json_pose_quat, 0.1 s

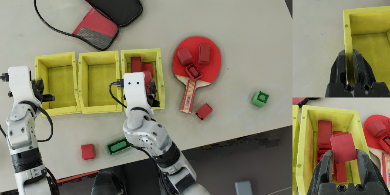R 381 -101 99, 79 -33 -51, -26 -94 19, 34. L 468 200 72, 79 -11 -60, -14 -99 0, 11. Camera 145 -45 838, 26 -6 -96, -23 -97 0
{"right": {"position": [0.381, -0.101, 0.099], "rotation": [0.151, 0.866, -0.070, 0.471], "gripper": 0.034}, "left": {"position": [0.468, 0.200, 0.072], "rotation": [0.033, 0.891, -0.060, 0.448], "gripper": 0.011}}

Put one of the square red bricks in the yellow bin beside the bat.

{"right": {"position": [0.382, -0.099, 0.100], "rotation": [0.148, 0.866, -0.070, 0.473], "gripper": 0.000}, "left": {"rotation": [0.033, 0.891, -0.061, 0.448], "gripper": 0.000}}
